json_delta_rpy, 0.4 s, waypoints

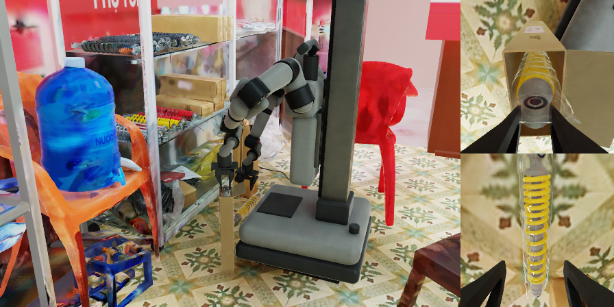R 316 -221 155, 6 -3 -100, 100 -5 6, 53. L 240 228 361, -3 0 -100, -92 -39 3, 26. Camera -362 1679 1071, 35 -87 -34, -93 -37 0

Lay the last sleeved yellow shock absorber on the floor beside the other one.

{"right": {"position": {"x": 3.9, "y": 54.8, "z": 139.6}, "rotation": {"roll": 24.3, "pitch": -0.5, "yaw": 1.3}}, "left": {"position": {"x": 5.0, "y": 1.6, "z": 96.6}, "rotation": {"roll": 0.6, "pitch": -1.3, "yaw": -0.4}, "grip": 0.00}}
